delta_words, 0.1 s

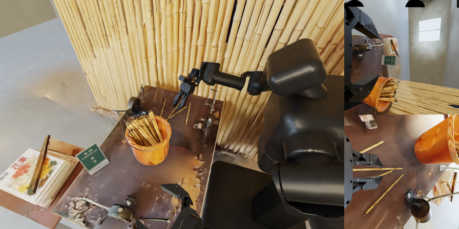R 33 782 827, -46 81 -36, -64 -2 77, 29. L -75 550 168, -79 28 54, 56 -1 83, 108. Camera 840, 0 72 69, 100 0 0

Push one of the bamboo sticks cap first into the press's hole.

R right 2 down 6 near 3 tipaway 2 ccw 2 tipright 4 close 1
